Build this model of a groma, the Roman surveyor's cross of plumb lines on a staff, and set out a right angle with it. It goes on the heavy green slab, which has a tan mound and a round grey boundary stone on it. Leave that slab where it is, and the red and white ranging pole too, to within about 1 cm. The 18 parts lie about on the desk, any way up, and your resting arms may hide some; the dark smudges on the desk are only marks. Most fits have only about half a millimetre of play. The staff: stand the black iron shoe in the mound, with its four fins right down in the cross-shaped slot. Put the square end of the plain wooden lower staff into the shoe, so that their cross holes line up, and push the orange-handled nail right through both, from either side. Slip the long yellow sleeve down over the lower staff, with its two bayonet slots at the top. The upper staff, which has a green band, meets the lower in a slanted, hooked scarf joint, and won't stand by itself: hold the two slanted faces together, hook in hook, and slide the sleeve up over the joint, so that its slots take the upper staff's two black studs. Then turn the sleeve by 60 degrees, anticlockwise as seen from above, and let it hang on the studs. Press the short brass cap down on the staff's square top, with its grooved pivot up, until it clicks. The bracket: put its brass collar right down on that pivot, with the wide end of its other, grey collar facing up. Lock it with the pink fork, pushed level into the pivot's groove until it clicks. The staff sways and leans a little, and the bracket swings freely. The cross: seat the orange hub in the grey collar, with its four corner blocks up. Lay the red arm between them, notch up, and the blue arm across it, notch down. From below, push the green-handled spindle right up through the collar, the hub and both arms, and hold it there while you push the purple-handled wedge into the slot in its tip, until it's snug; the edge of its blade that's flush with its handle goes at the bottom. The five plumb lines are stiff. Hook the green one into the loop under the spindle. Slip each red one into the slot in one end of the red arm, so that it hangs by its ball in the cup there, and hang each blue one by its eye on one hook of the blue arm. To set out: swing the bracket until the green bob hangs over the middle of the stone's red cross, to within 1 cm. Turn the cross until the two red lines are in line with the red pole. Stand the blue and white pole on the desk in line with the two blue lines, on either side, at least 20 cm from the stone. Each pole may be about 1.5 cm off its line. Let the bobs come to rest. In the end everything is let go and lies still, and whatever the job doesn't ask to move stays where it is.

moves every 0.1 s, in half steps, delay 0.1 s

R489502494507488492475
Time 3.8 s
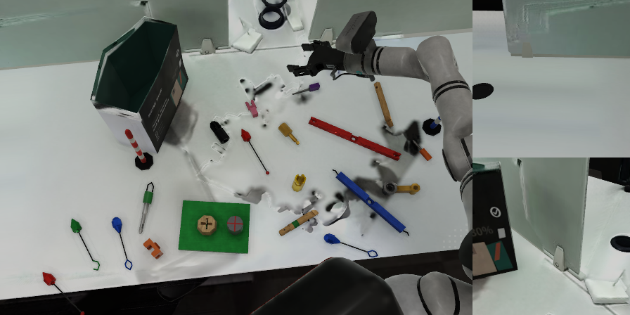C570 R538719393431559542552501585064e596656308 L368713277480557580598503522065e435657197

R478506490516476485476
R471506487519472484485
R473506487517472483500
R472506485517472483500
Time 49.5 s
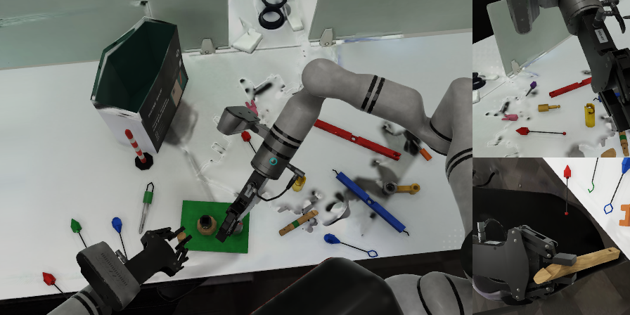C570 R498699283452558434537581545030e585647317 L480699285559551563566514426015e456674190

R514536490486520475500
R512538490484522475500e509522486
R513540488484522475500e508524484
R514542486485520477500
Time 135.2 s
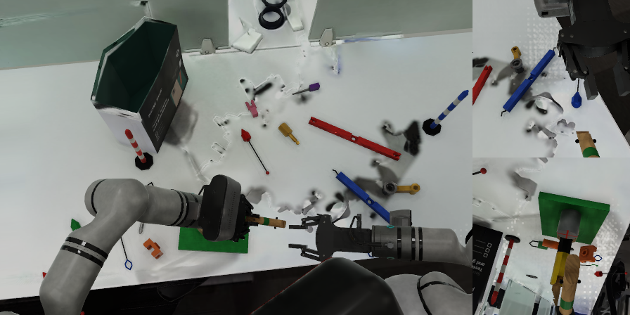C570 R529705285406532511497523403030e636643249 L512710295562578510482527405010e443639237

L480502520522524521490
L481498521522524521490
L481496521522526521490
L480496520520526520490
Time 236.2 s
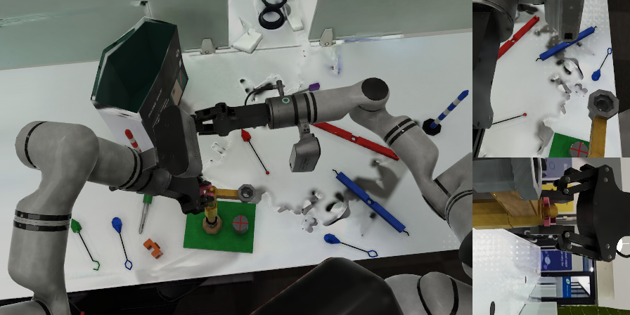C570 R480672327401500484500400500028e591668297 L490685300547588511521501402021e445630243

hold
L504500500
L506500500
L506500500
L504500500
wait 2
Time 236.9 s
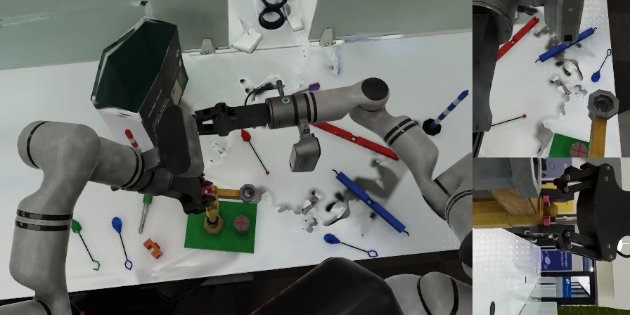C570 R480672327401500484500400500028e591668297 L491685300547588510521501402021e445630243

hold
L494500498
L489500496
L482500495
L479500494
L476502495
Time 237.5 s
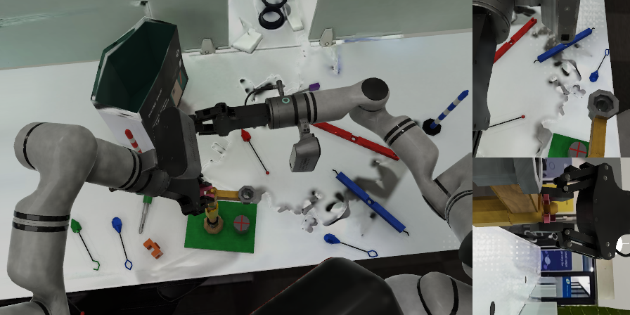C570 R480672327401500484500400500028e591668297 L490685300548587510519501402021e445630242

L473502498
L471500498
L469500497
L471502498
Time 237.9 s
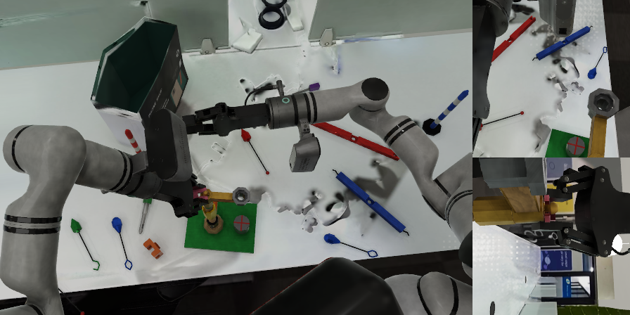C570 R480672327401500484500400500028e591668297 L488685299548587510519500402021e444630241

L479502499
L479500499
L477500500
L475500499
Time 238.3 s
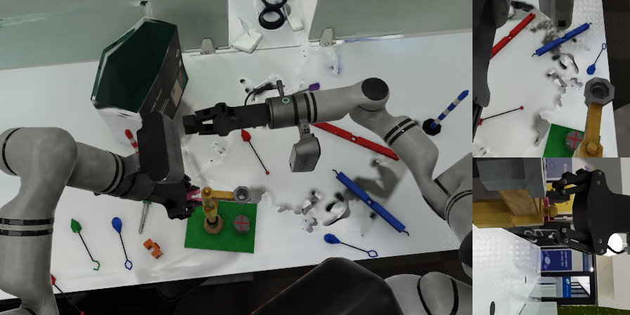C570 R480672327401500484500400500028e591668297 L485685298548587509519500402021e443630241

L477498500
L483498500
L489498502
L490500503
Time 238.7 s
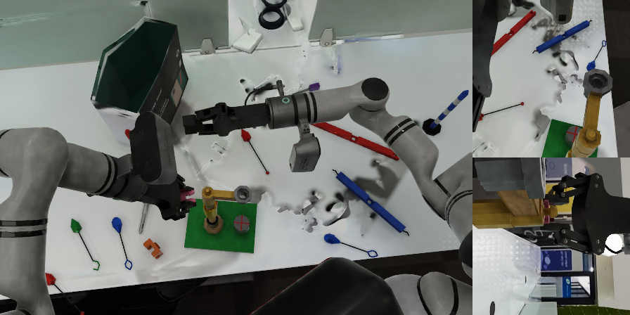C570 R480672327401500484500400500028e591668297 L483685298548587510519500402021e442629240

L490500503
L491500501
L491498501
L491498501
L490498503
L490500503
L490500503
L491498501
L491498501
L490498503
R498480478498492499500 L490498498513502501490
R496460456498486499500 L488496493524506498490
R496456454501484498500 L484498492522504498490
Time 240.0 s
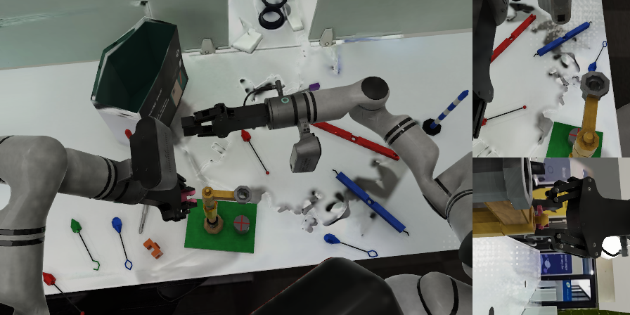C570 R480669324402500480500400502028e592668298 L483685297549586514517506402021e440632237

R495464451499482497500 L484498492522502498490
R494464442499480497500 L486496492527504497490
R496466443499482497500 L484500492524504498490
R496470443496482499500 L484500492522502498490
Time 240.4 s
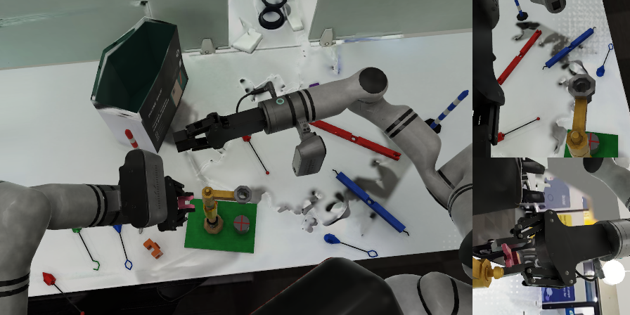C570 R478661313405501468498400504028e592665301 L483684295552581526512523404021e434639226

R494476436496480499500 L484496492526502499490
R493478440499480497500 L483498494524502498490
R494484438497478497500 L484498492524504498490
R494490431496476499500e471504504 L486496491526504499490
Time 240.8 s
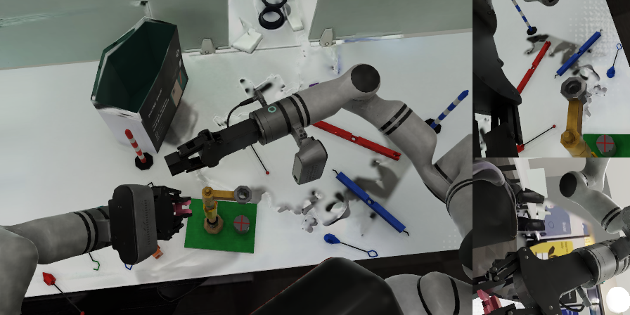C570 R477656301411501455496400506028e590664303 L481683293555574538508541409021e432647216

R495494434496478499500e471508498 L488496491522502498490
R496498464498490499500 L489494489527504497490
R499500491 L490490486533508498490
L493490480534508496490
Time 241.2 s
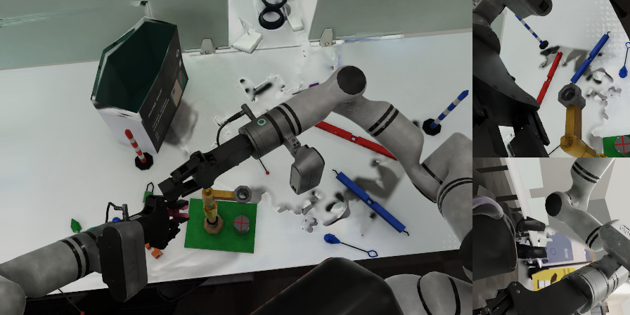C570 R476655291416501445495400507028e586664303 L481681291559564549504559419021e434654205

L493488480534508494490
L495486479533508491490
L498484478531510491490
L500480477531510491490
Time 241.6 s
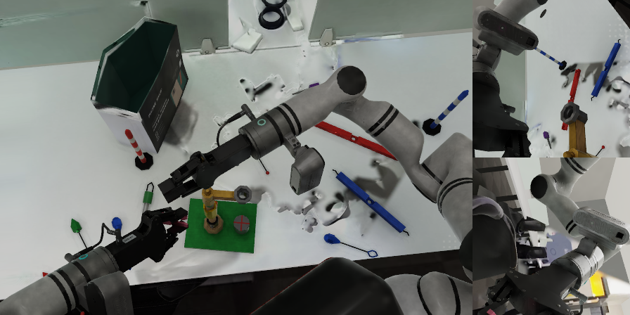C570 R476655291416501445495400507028e586664303 L481677287566549558500577436021e439661194

L501478475530510490490
L504476474530512488490
L504474474530512488490
L505472474528512489490
